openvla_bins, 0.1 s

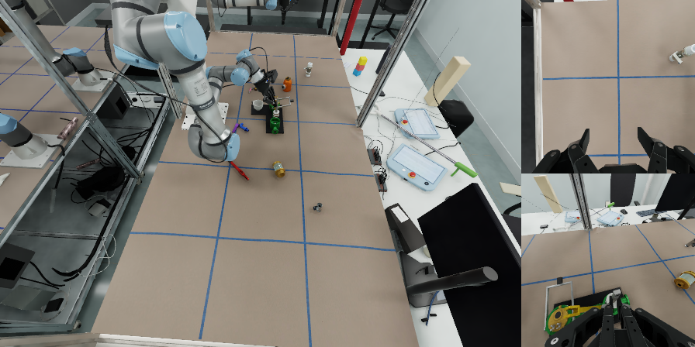R 83 -399 1276, 55 60 59, -27 79 -55, 12. L 175 -1185 1731, -1 53 85, -7 84 -53, 87. Camera 1009, 1 -56 -83

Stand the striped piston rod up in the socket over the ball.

128 130 131 128 128 128 1 128 128 128 128 128 128 254
